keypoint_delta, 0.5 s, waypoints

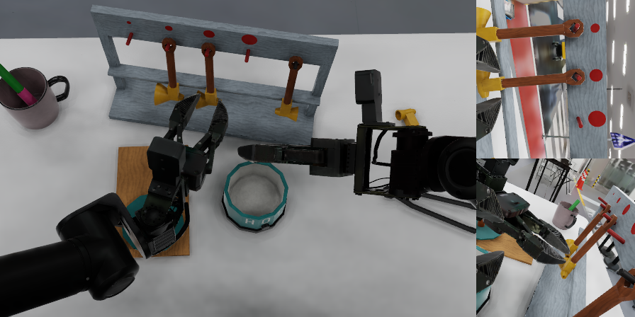R 41 735 343, -86 45 26, 52 77 38, 40. L -28 773 456, 28 13 95, 96 -2 -28, 34. Camera 865, 3 91 41, 100 -3 0

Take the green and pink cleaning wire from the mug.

R500500500498497498503504502 L496498485503500499495500502
